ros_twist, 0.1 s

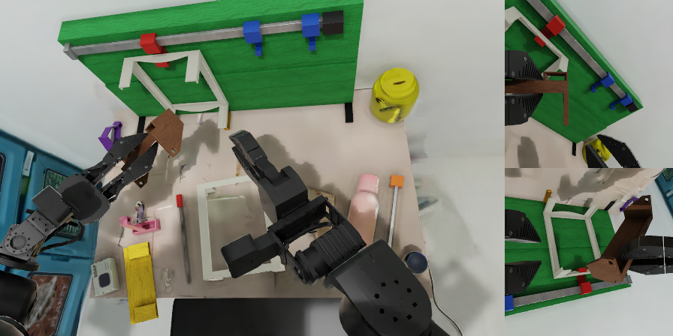R 387 -56 271, 76 57 -30, 39 -4 92, 24. L 388 115 290, 79 -53 -30, -60 -60 -53, 16. Camera 150 -205 829, 32 21 -93, 3 -98 -21

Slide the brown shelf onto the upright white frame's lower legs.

right_twist: {linear: {x: 0.011, y: 0.005, z: 0.002}, angular: {x: 0.00, y: 0.00, z: 0.00}}
right_gripper: {position: 0.026}
left_twist: {linear: {x: 0.066, y: -0.191, z: 0.137}, angular: {x: -1.08, y: 0.22, z: 0.46}}
left_gripper: {position: 0.000}
